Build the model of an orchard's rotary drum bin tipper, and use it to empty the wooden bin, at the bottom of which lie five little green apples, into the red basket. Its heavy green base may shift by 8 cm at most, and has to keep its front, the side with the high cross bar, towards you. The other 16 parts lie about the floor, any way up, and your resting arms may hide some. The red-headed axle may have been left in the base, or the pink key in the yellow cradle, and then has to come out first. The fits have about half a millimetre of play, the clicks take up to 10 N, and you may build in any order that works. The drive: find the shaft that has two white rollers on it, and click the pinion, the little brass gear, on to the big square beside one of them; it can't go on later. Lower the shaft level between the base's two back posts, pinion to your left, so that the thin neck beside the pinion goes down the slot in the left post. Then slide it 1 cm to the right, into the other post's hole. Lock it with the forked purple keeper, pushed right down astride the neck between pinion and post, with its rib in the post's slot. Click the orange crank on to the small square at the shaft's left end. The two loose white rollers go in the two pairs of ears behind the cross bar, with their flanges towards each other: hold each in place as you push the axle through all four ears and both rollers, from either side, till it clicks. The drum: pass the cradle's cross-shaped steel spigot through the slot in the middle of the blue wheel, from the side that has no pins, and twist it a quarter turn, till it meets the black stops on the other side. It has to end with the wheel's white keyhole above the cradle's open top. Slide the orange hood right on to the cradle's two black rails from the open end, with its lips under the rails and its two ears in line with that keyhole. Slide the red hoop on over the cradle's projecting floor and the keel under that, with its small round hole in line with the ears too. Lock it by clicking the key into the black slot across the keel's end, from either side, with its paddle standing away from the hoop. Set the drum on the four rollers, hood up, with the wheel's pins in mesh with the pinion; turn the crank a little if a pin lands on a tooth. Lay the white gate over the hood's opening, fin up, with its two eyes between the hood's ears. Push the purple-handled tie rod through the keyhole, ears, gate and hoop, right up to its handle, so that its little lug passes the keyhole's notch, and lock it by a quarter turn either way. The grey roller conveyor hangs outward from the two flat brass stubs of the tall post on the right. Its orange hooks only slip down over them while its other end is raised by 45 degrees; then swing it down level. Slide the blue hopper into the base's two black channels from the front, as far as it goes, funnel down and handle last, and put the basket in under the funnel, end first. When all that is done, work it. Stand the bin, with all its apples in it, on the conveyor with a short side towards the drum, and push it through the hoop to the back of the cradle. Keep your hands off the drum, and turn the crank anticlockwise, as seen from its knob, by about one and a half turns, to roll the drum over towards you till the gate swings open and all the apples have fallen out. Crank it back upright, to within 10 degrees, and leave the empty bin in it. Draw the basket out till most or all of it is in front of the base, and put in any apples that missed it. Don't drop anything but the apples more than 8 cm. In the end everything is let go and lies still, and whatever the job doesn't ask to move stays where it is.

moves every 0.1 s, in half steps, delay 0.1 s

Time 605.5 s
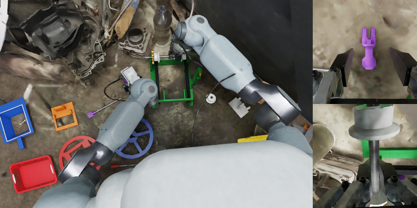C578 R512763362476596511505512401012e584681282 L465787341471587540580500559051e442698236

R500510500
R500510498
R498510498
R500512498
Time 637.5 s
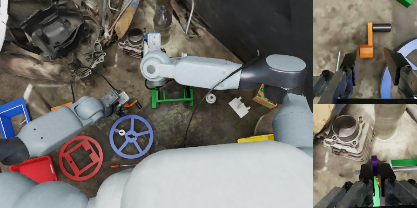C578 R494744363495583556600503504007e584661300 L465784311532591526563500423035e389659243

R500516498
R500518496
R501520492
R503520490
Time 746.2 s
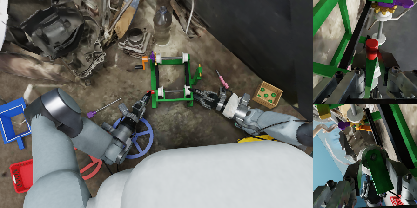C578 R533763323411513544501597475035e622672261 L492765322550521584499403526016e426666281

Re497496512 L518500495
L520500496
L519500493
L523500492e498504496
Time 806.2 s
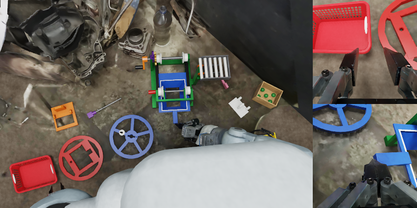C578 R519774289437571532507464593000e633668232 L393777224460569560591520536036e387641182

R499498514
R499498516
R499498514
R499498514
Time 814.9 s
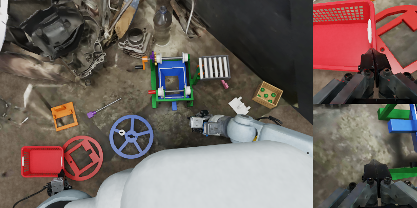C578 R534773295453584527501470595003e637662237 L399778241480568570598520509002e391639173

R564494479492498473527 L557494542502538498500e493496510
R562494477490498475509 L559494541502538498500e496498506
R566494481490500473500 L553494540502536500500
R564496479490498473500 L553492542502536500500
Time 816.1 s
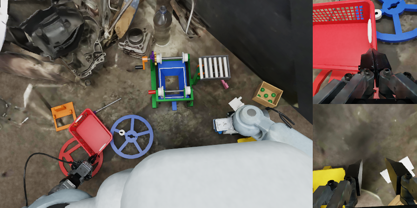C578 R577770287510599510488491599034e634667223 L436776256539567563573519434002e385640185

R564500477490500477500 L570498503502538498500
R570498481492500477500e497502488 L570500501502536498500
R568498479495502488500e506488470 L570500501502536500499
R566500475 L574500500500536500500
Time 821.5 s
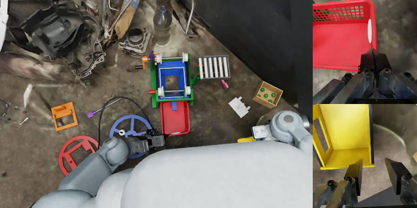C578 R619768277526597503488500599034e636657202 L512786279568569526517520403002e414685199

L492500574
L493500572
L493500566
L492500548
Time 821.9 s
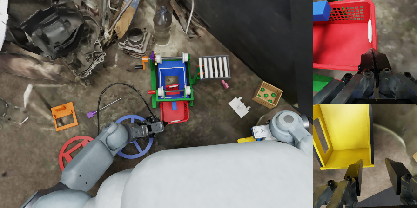C578 R619768277526597503488500599034e636657202 L511786292568569526517520404002e416688207

L493500538
L496500532
L497500534
L498500528
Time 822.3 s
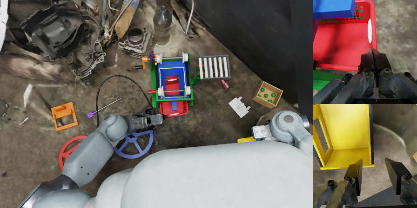C578 R619768277526597503488500599034e636657202 L511786299567569526517520404002e418690212

L496498522
L497498514
L499500514
L499500514
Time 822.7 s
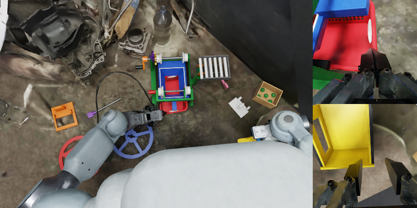C578 R619768277526597503488500599034e636657202 L510786303567569527517520404002e419691215

L499500518
L499500518
L499500512
L498498504
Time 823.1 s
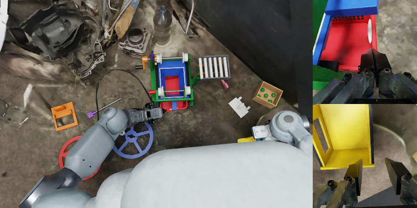C578 R619768277526597503488500599034e636657202 L510787305567569527517520404002e420691217

hold
hold
L500498500500500500516
L500498500500500500515
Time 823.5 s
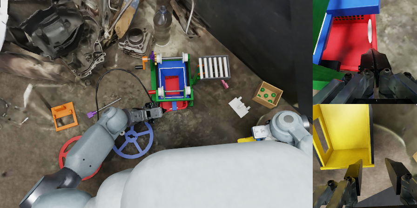C578 R619768277526597503488500599034e636657202 L510787306567569527517520404003e420691217

L500500500500500500512
hold
L481482493
L463464485
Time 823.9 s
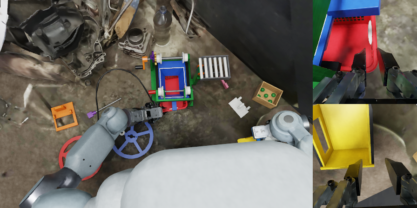C578 R619768277526597503488500599034e636657202 L510786306568569526517520404016e419691216

L455466479502506506500
L462474473503514510500
L468486468503522518500
L473496464504528522500
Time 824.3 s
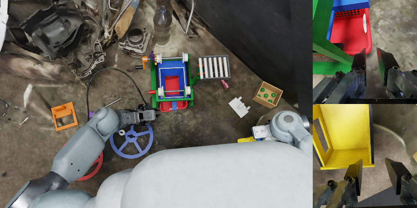C578 R619768277526597503488500599034e636657202 L501781301565573523509522403016e411686214

L478496466506530523500
L474500466504530522500
L475500464504530522525
L474500466504528524525
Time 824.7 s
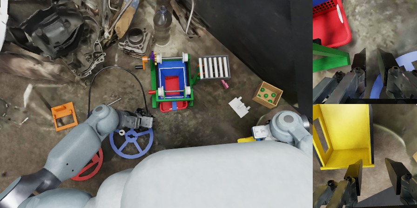C578 R619768277526597503488500599034e636657202 L495781293555583512484524404019e405682217

L475500464504528524517
L477498464504530522505
L475500464504530522500
L475500464504530522500
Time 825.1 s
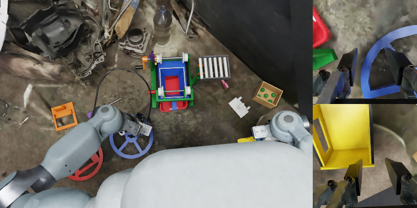C578 R619768277526597503488500599034e636657202 L489782286541591504460522411040e402679221

L475500464504528522500
L475500464504528522500
L477500462504530522500
L477500464504530522500
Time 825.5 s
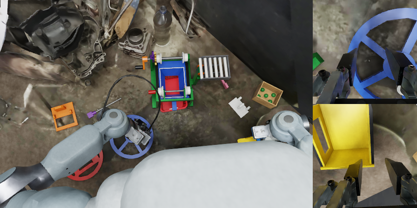C578 R619768277526597503488500599034e636657202 L483783278525597500439516423040e400677224

L488498479501516512500
L489498481501514512500
L482502479503518516500
L490500475503518512500
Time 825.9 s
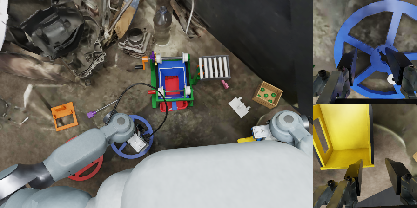C578 R619768277526597503488500599034e636657202 L479783274514599499428510431040e400677226

L495500486502510506500
L495500490502508506500
L489500489501510508500
L493500485500510506500
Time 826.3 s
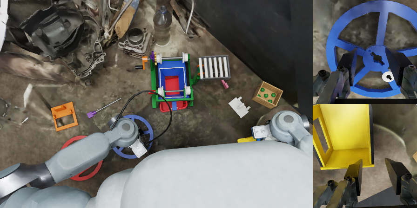C578 R619768277526597503488500599034e636657202 L476783270506600499421505439040e400677226

L495500488502510506500
L493500489501510508500
L495500488501510508500
L498498494502506504500
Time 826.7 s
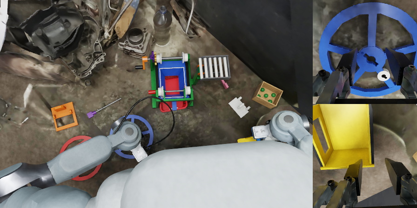C578 R619768277526597503488500599034e636657202 L474783268500600500417500445040e400677227

L502498496e495496510
Le495494510
hold
hold
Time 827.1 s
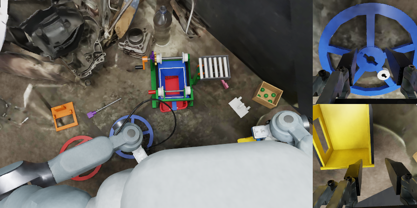C578 R619768277526597503488500599034e636657202 L475783267499600500416499447040e400677228

hold
L500522498
L500540498
L494544496
L494538496
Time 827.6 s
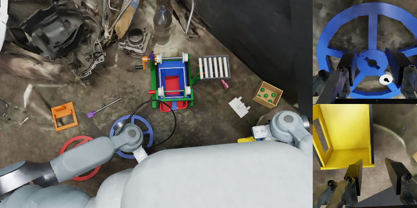C578 R619768277526597503488500599034e636657202 L475788268500600501416500446040e401678228

L496530498
L498526496
L498520496
L498518496
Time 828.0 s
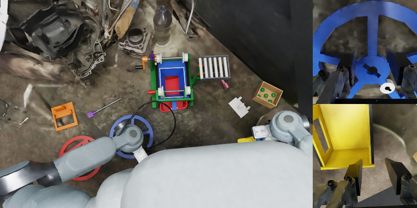C578 R619768277526597503488500599034e636657202 L475793268500600501416500446040e403679228

L498514498
L500514498
L500516498
L500516496
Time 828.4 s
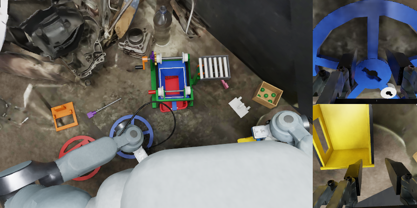C578 R619768277526597503488500599034e636657202 L474795268500600501416500446040e404680229

L498510496498500500460
L498504496498500500460
L500502498500500500472
L500500500500500500488
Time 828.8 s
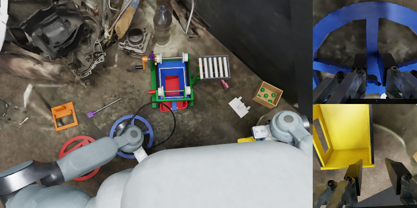C578 R619768277526597503488500599034e636657202 L475797267500600500416500446014e404680229

L500500500500500500487
L500502500500500500487
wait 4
L500474502
L502446504
L505456508502518498490
L509480511502534496490
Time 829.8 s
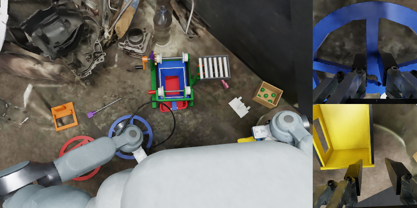C578 R619768277526597503488500599034e636657202 L474792267499600499414499448014e402679229

L502496502500538500490
L502496504500538500490
L502496504502538500490
L500496504502538500490
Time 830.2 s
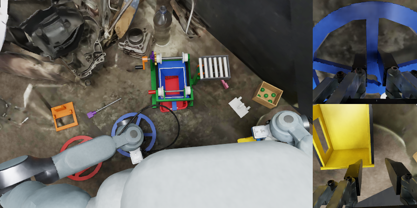C578 R619768277526597503488500599034e636657202 L475790268500600500404500473014e401677233

L502496502500540500490
L502496506500540500490
L502496506500538500490
L502498504502538500490
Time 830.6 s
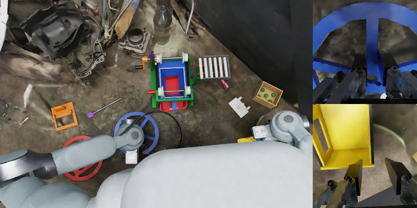C578 R619768277526597503488500599034e636657202 L475790268500600499400500502014e400675237

L500498504502538500490
L500496504500538500490
L502496506500538500490
L503496508500538500490
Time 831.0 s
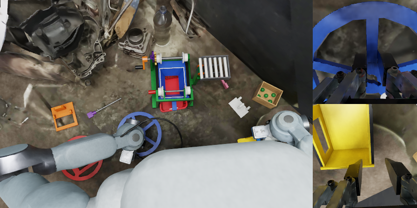C578 R619768277526597503488500599034e636657202 L476790268500600500404500529014e400673242

L504496506500538500490e500474558
L503496508502538500490e501470568
L499498512502540500490
L504498506500540500490
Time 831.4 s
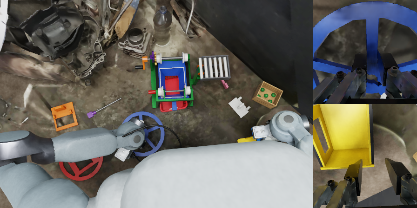C578 R619768277526597503488500599034e636657202 L476789269501600500416501555014e400669252

L503498508500538500490e512474559
L505498508502538500490e517468569
L501498514504540502490
L501498510500540502490
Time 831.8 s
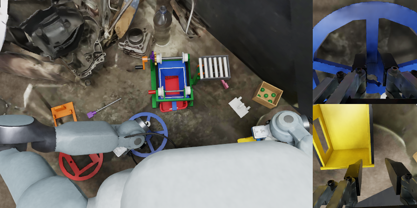C578 R619768277526597503488500599034e636657202 L478789271501600500435501576014e402664263

L503500510500538500490e525464566
L503500514502538500490e532458575
L499498514502540502490
L501498512502540502490
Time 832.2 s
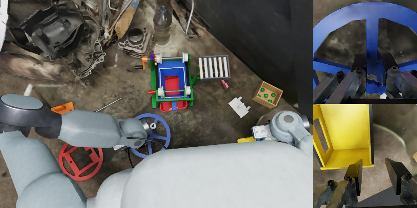C578 R619768277526597503488500599034e636657202 L479789272501600500459501591014e408657275

L501498512500538500490e547456568
L503500512500538500490e559450575
L498498520504540502490
L499500514502540502490
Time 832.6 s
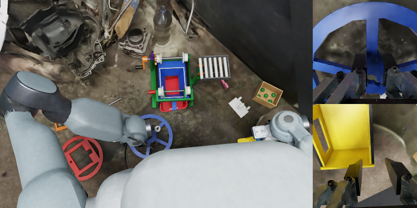C578 R619768277526597503488500599034e636657202 L481789274501600499486501599014e417650287

L503500510500538500490e570456557
L503500514502538500490e578452556
L499498518502540502490
L499500514500538502490
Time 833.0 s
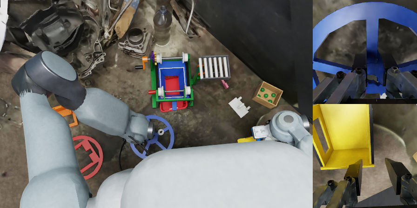C578 R619768277526597503488500599034e636657202 L482789275501600500511500599014e429643297

L505498514502538500490
L505498516502538500490
L505500514500538500490
L505500516502538500490
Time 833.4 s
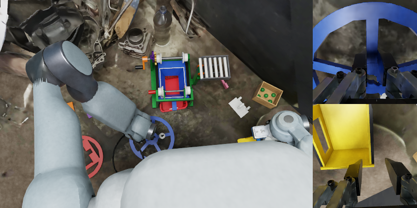C578 R619768277526597503488500599034e636657202 L483789277501600499542500591014e440637302

L505500516502538500490e521490508
L505498512500538500490e512494503
L509500515500536500490
L511500515500538500490
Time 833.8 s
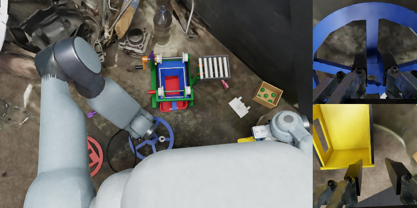C578 R619768277526597503488500599034e636657202 L485789280501600499566500575014e446634304

L507500517502538500490e524492506
L503500516502538500490e516494503
L509506515500520500490
L513510515500506500490
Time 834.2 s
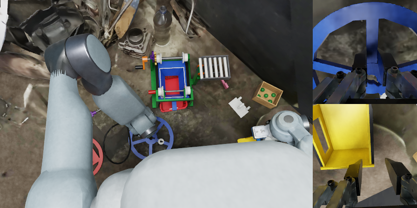C578 R619768277526597503488500599034e636657202 L486789282501600500582500557014e451633305

L511510515
L511508509
L513508509
L513508509e494512496
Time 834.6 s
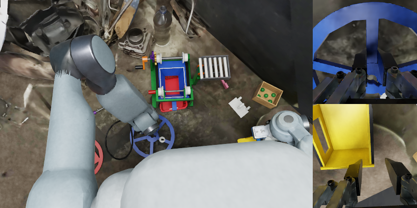C578 R619768277526597503488500599034e636657202 L488791285500600500584500554014e454633305

L511508509e494512496
L510506507
L506502504
L504500500
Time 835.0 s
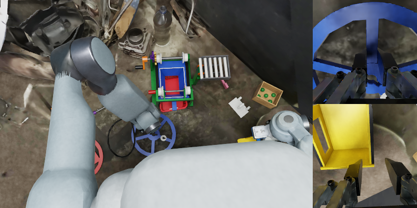C578 R619768277526597503488500599034e636657202 L489792287500600500584500555014e454635305

hold
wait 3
L502506500
L502512500500502500490
L502512500
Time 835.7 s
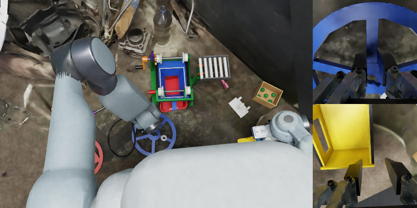C578 R619768277526597503488500599034e636657202 L490793287501600500584500554014e454636305

L498512500
L496514500
L498510498
L500508498
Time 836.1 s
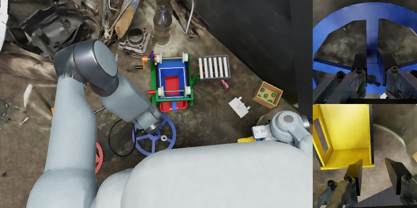C578 R619768277526597503488500599034e636657202 L490795287500600500584500554014e454638304

L500508500
L498508500
L498506500
L498504500
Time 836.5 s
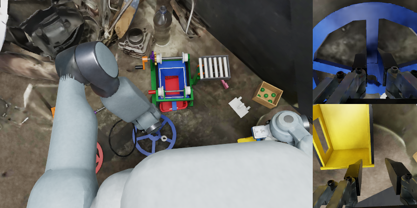C578 R619768277526597503488500599034e636657202 L490797287500600500584500554014e455639304

hold
hold
hold
L500500500
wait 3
L500500500500500500517
L500500500500500500517
L500500500500500500515
L500500500500500500505
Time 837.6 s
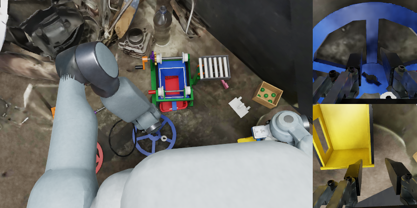C578 R619768277526597503488500599034e636657202 L490797287500600499584500554027e455639304

hold
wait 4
R506522500
R512540499
R514542495498500502500
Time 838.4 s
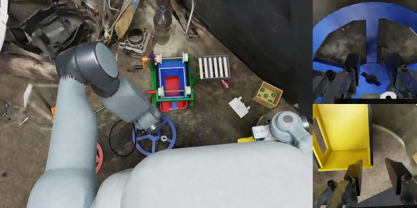C578 R619769278526597504488499599034e636657202 L490797287500600499584500554030e455639304

R512534497
R510528501
R506524500
R506518500
